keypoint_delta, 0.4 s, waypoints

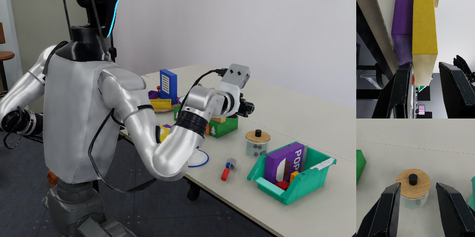R 167 354 888, 59 38 71, 76 2 -65, 30. L -168 489 1020, 99 1 14, 1 -100 -1, 23. Camera 526, 0 40 92, 100 0 0

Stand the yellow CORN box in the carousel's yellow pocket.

R500500500496500503503500497 L501500498499498499500498498
